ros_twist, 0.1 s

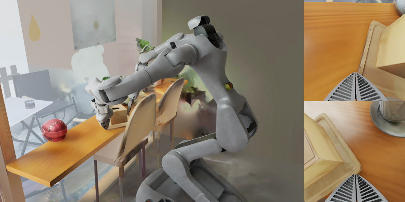R 560 -75 21, 14 31 -94, 46 -86 -22, 0. L 518 189 22, 31 -35 -88, -17 -93 31, 0. Base. Camera -551 1203 728, 54 -77 -34, -82 -58 0

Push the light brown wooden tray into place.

right_twist: {linear: {x: 0.006, y: 0.005, z: 0.000}, angular: {x: 0.00, y: 0.00, z: 0.00}}
right_gripper: {position: 0.000}
left_twist: {linear: {x: -0.005, y: 0.004, z: 0.000}, angular: {x: 0.00, y: 0.00, z: 0.00}}
left_gripper: {position: 0.000}
cmd_vel: {linear: {x: 0.000, y: 0.000}, angular: {z: 0.00}}
